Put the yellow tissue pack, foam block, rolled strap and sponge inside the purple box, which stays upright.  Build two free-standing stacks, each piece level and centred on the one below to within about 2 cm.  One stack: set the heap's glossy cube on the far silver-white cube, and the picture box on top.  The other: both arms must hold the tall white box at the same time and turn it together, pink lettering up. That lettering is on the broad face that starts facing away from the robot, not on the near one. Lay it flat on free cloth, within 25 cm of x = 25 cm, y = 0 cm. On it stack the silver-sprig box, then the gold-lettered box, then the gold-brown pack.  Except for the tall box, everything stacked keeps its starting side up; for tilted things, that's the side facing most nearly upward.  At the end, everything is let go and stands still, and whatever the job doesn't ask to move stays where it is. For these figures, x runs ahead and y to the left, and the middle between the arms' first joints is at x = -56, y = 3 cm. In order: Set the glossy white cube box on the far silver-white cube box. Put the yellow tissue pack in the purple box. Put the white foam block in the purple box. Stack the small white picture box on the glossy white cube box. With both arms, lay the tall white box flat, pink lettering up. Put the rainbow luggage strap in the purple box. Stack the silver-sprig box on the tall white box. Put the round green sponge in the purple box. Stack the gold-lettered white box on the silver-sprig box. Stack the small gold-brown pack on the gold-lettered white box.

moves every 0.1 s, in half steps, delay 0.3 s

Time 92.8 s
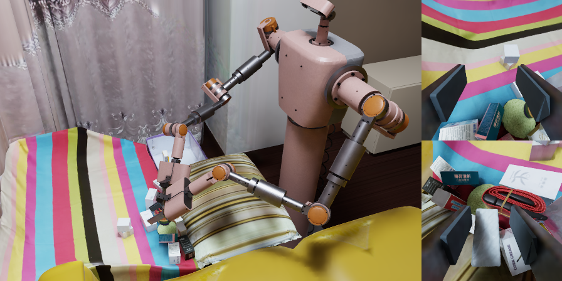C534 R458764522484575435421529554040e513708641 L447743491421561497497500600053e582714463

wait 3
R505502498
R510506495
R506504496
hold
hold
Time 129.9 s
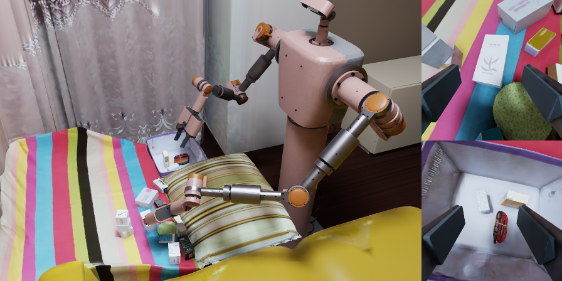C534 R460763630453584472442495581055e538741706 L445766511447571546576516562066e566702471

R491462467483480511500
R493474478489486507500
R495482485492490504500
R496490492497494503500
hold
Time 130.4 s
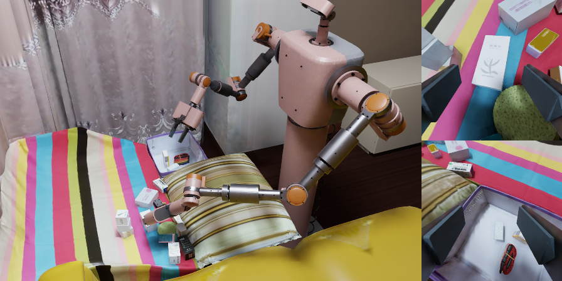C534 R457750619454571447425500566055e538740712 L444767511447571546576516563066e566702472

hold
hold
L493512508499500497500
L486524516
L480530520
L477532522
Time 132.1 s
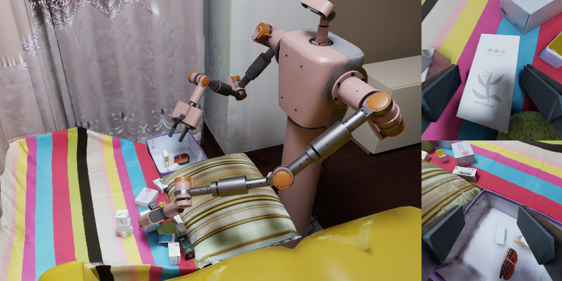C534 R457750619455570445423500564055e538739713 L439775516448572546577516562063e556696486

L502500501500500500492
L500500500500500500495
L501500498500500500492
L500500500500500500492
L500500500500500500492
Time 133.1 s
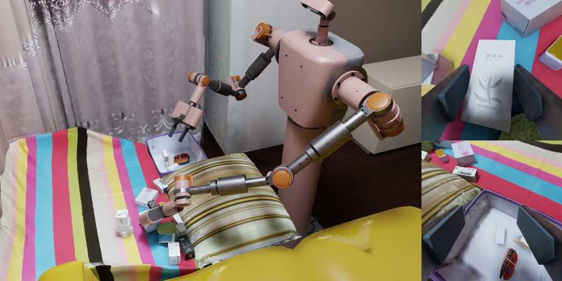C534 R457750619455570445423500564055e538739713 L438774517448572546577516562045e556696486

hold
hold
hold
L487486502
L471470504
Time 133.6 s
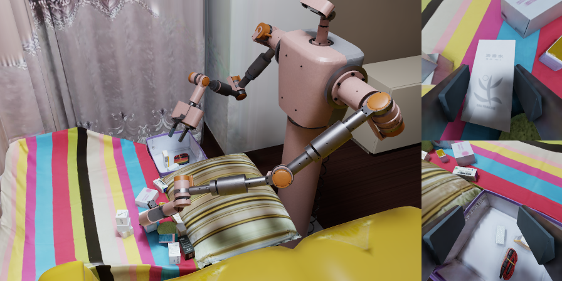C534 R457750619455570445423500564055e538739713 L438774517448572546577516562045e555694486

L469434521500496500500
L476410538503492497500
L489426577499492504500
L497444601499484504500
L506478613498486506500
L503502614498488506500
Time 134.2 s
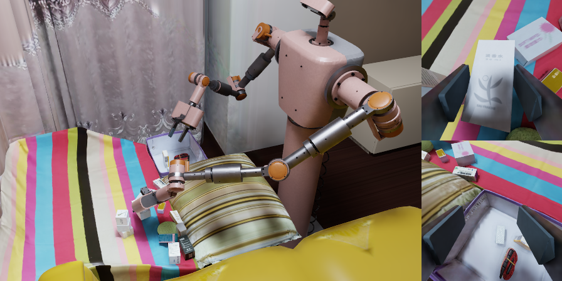C534 R457750619455570445423500564055e538739713 L431758523445572542571514569045e553691488

L502518588499490504500e506542560
L503528563499494502500e509542558
L502528535
L502530511
L500516500
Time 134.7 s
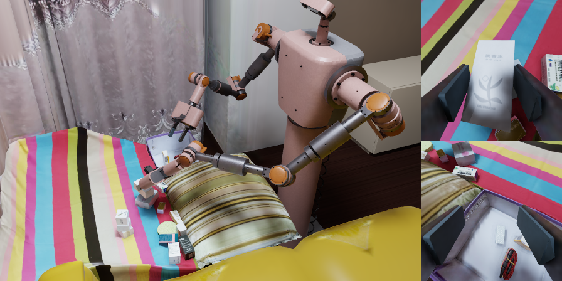C534 R457750619455570445423500564055e538739713 L432758548438570535562516577045e556699492

L501506498
hold
hold
hold
L499504502
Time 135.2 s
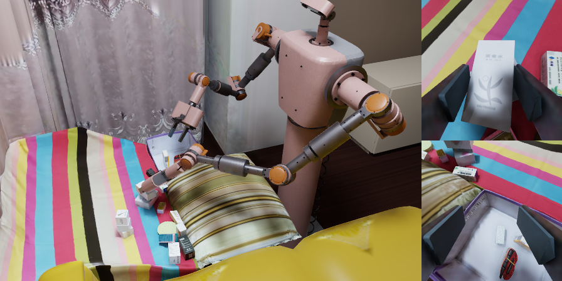C534 R457750619455570445423500564055e538739713 L433763549439571535562516577045e556702497

L499512502
L500514500
L501514498
L500508500
hold
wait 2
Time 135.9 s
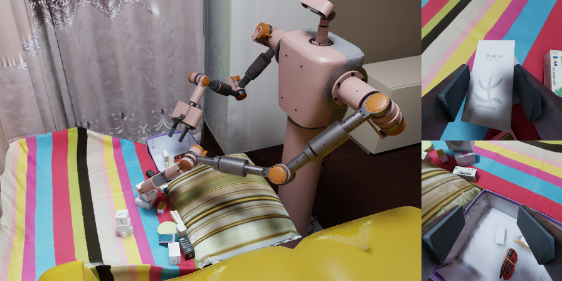C534 R457750619455570445423500564055e538739713 L432765549438571535562516577045e556702497

hold
L500498500500498500534
L500498500500498500534
L500500500500500500517
hold
hold
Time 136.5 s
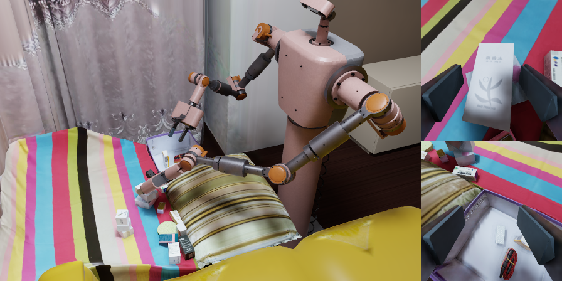C534 R457750619455570445423500564055e538739713 L432764549438570534561516578077e556702497

hold
L507480498
L514458497
L529458455495490483500
L544464414492480469500
L549472388490474462500
L553482379490470458500e489466471
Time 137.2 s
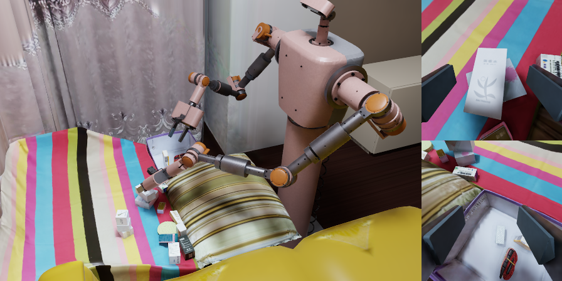C534 R457750619455570445423500564055e538739713 L436760547442574533559512580077e557701493

L551496384491472461500e489468483
L547506396493474466500
L534522419495480473500
L524536441495484479500
L512534468498492489500
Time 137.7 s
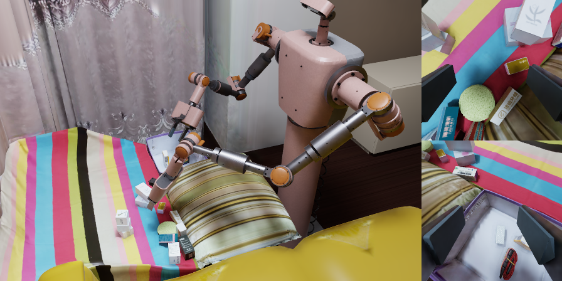C534 R457750619455570445423500564055e538739713 L450757518466593514540501592077e555694486

L502528494
L500516500
hold
hold
hold
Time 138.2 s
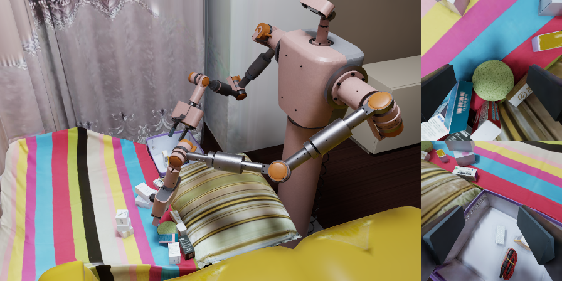C534 R457750619455570445423500564055e538739713 L452764509474596510534500594077e553690487

L501516504500504500500
L500532506500510500500
L502544507500510500500
L500546506498510499500
L501544503
L501542503
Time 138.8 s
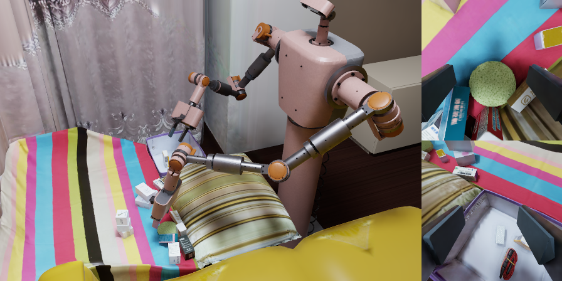C534 R457750619455570445423500564055e538739713 L452769510474596511539500592077e553691489

L502532501
L502522501
L500510500
hold
hold
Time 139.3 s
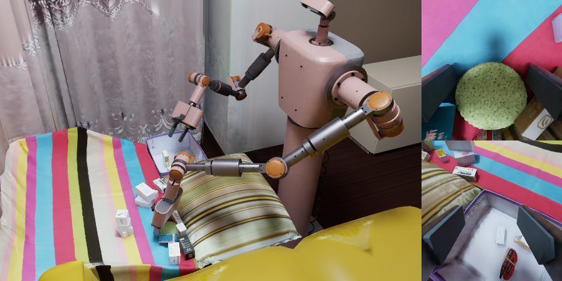C534 R457750619455570445423500564055e538739713 L453779510475596511542500591077e552692493

hold
L499500502502500501495
L500500500500500500495
L501500498500500500493
L500500500500500500493
L500500500500500500493
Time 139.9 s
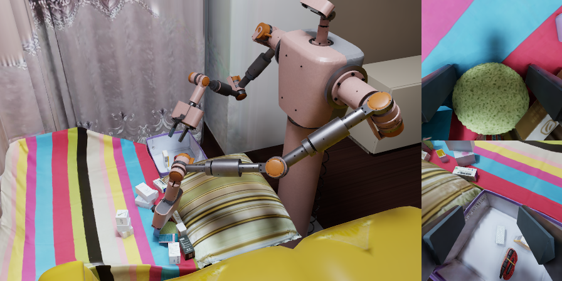C534 R457750619455570445423500564055e538739713 L452779511475596511542500591074e552692494

L500498500500500500493
L500500500500500500493
L500500500500500500493
L500500500500500500495
L500500500500500500495
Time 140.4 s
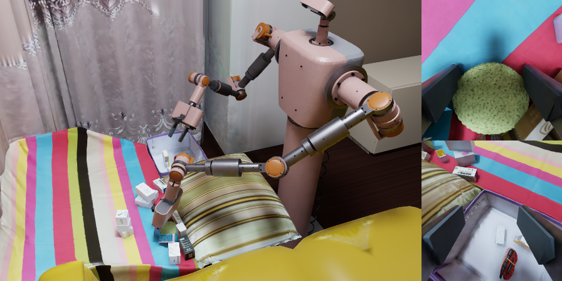C534 R457750619455570445423500564055e538739713 L452779511475596511542500591065e552692494

L501500498500500500507
hold
hold
hold
R507496488491504497495 L488494509504500506500
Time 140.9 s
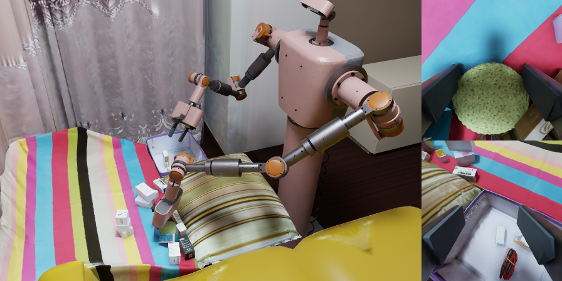C534 R457750619455570445423500564055e538740713 L452779511475596512542500591065e552692493

R511492476482510496495 L478488520506500513500
R519486458469516493492 L479462533510496514500
R528482440457520491492 L486436544514494514500
R533480433451522489492 L495430573528488512500
R537480428449524488492 L502430601538482512500
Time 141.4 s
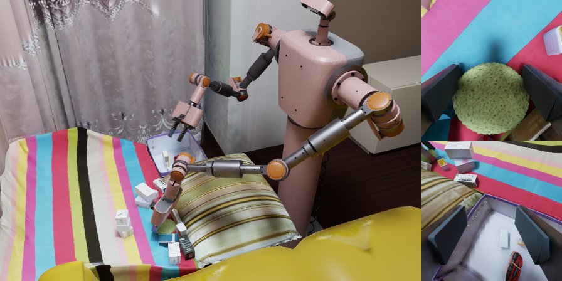C534 R458748614452564440428511569046e544742709 L449776515468593516540498592065e554696491

R537480428449524488494 L506434611540480512500
R537480428450524486500 L508434613540480512500e530542494
R535482434452524487500 L508434613541480511500e527540501
R533484440455522488500 L509436610539482510500
R522490444465516490500e557494461 L509440603536482511500
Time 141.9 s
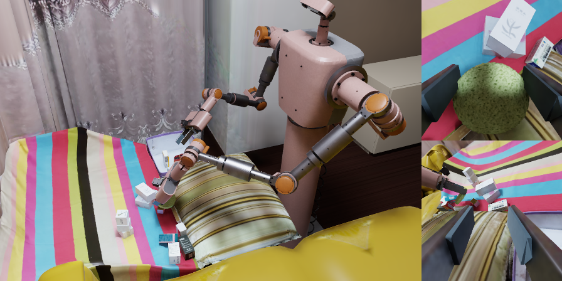C534 R467741596443537427446550568034e567747697 L449757540454581537524472593065e561706488

R508494448473512492500e525496471 L509446599535482510500
R497500461486506497500 L506460577527488508500e518526521
R488506474 L504468559519492505500e510512508
R491502488 L504476542513494505500
R497500497e481504517 L503480533511494504500
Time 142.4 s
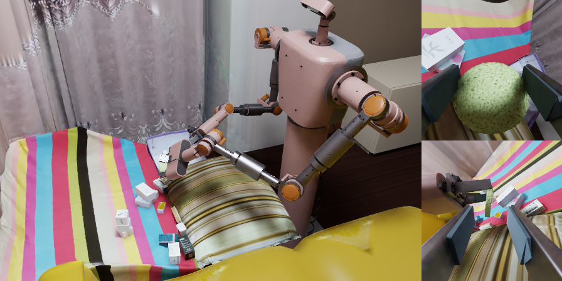C534 R470739583435521427460572557034e582747686 L451743566440562551513444582065e568716493

Re485504518 L502490518506496502500
L502500505e498494489
Le495492483
hold
hold
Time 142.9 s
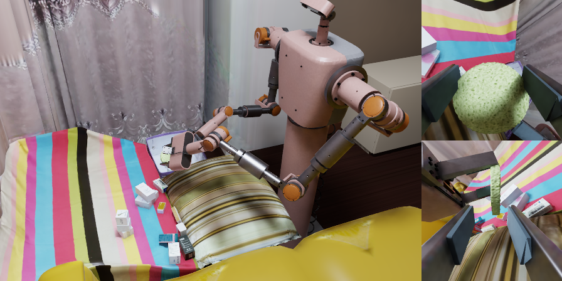C534 R469739581435521427461573556034e579747685 L451739572436556553510438578065e569719496

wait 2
R488506491
R475514482
R470514472501502498500
R469512468
R474508471e460500492
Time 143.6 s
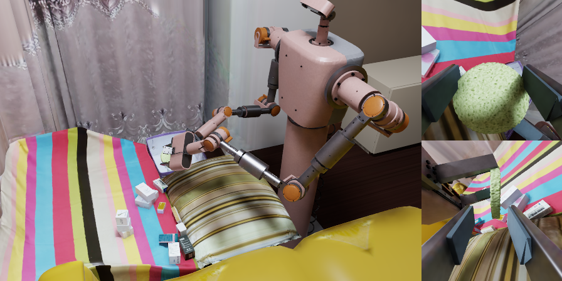C534 R467740580435521427461573556034e577747684 L451739571436556553511439578065e569718494

R480506478e461502503
R490502486
R497500497
hold
hold
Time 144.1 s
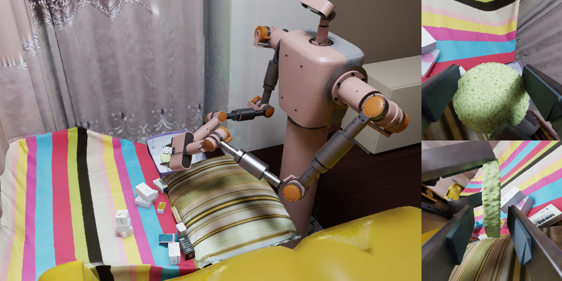C534 R461742573434521428461573557034e570747681 L451739571436556553511439578065e569718494

R500500500500500500495
R500502500500500500495
R501502498500500500491
R500500500500500500491
R500500500500500500491
R501500498500500500491
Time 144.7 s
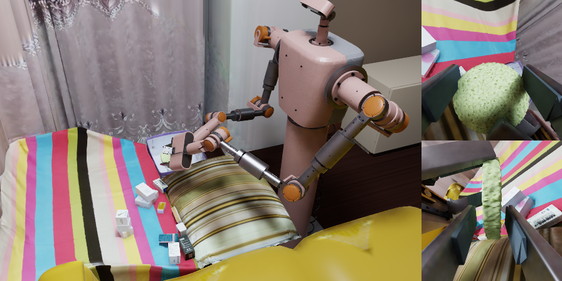C534 R461742573434521428461573557024e570747681 L451739571436556553511439578065e569718494

R500498500500500500492
R500498500500500500494
R500500500500500500495
R500500500498500499495
R500500500498500499495
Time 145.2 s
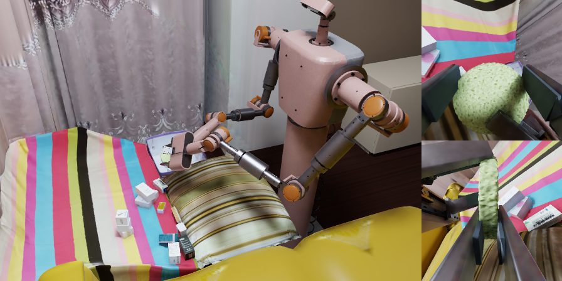C534 R461742573434522428461572557008e569747681 L451739571436556553511439578065e569718494

R500500500500500500495
R503500499500500500495
R503500499500500500506
hold
hold
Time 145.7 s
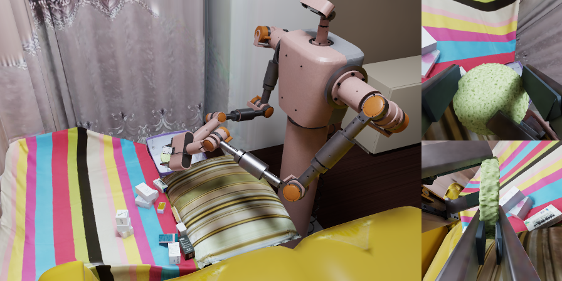C534 R461742573434522428461573557007e569747681 L451739571436556553511439578064e569718494

hold
L500500500500500500514
L500500500500500500514
L500500500500500500506
hold
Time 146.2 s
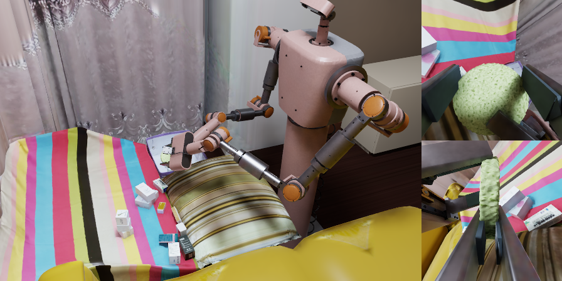C534 R461742573434522428461573557007e569747681 L451739571436556553511439578072e569718494

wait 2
L506484489
L515472478
L524474451494510504500
L530482428488520509500e514476409
R512496515e499502525 L526512416483532513500e515468401
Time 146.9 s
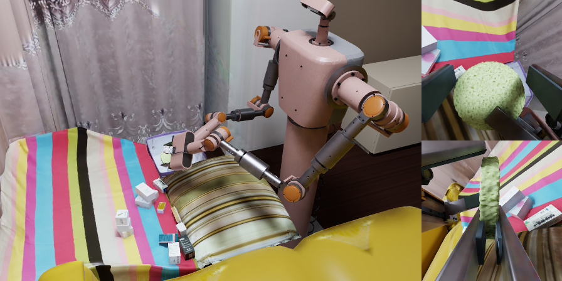C534 R461742573434522428461573557007e570747682 L453736570437556553511439578076e570717490

R525492530e510504538 L520544409475540516500
R528498551517492489500 L518554411476540515500
R527508567530484477500 L520556411476540513500
R519508577536482473500 L519556413476540513500
R512508579538482471500 L517554413476540515500e503484480
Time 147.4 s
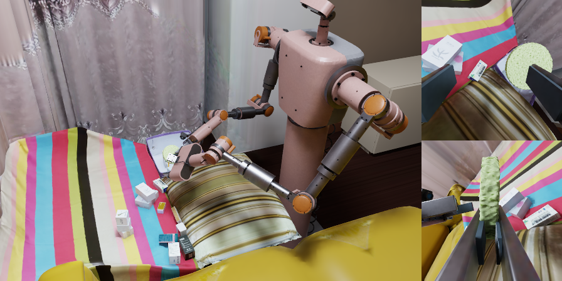C534 R466743578438528427463572559007e567747686 L460741550448559562545458579076e573711472

R512510579539482469500 L516552414476540515500e499488491
R512508579539482469500 L517552417478538513500
R512508577541480470500 L515546424481534512500
R512508577541480470500 L515544431481532510500
R512516577539482469500 L508540454485524507500
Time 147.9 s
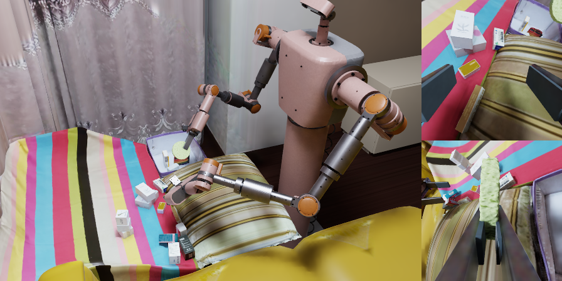C534 R471747596461564434469559575007e552745691 L465754531462566565576483562076e573705465

R512522577539482469500 L500540470488516504500
R511556568534482472500 L497530497495510502500
R509588557530486477500 L494520511
R507610534518492485500 L495510509
R505618517509496493500
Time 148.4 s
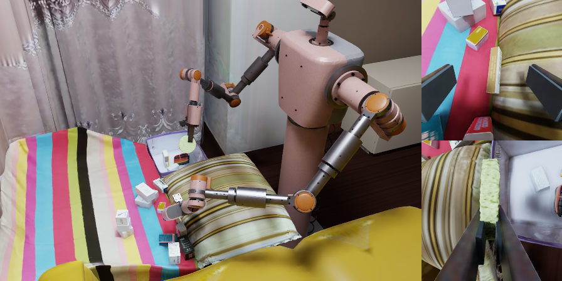C534 R475754618495591460467537587007e529738692 L467766518472573563590498543076e570702465

R505608510504500495500
R506594506503500497500
R502576505
R503562503
R502544501
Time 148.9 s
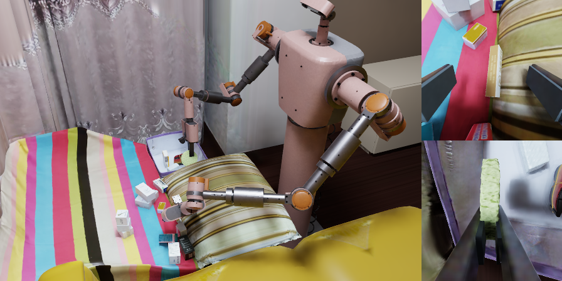C534 R476781623504595469466530589007e531739696 L466767519472573563590497543076e568702467

R502530501
R502514501
R502504501
hold
hold
